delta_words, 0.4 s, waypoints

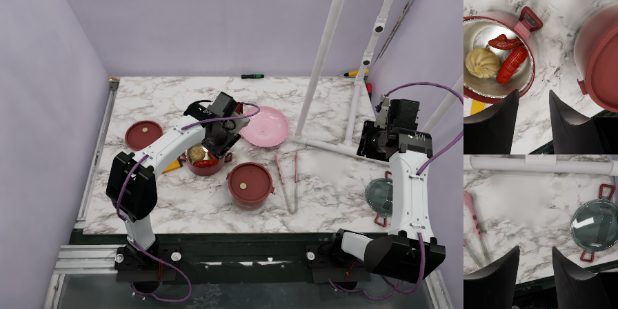R 415 749 433, 13 83 54, 97 -1 -23, 39. L -35 834 475, 23 94 25, 71 2 -71, 35. Camera 972, 1 87 49, 100 -1 0

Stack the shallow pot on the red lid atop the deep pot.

R right 0 tipaway 0 close 1 L left 3 down 23 near 1 tipnear 1 open 1
